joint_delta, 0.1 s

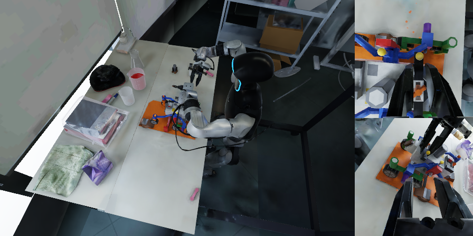R joints -22 -96 34 0 53 -46 65, 225 -153 172, 12 89 -44, 85 14 50, 25. L joints -110 45 -84 -11 -87 52 -24, 244 -40 135, -2 -49 -87, -100 2 1, 11. Camera 200 532 902, 9 -53 -85, -99 -16 0

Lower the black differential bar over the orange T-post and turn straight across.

R505500490544325456416501 L500504503496493504506489
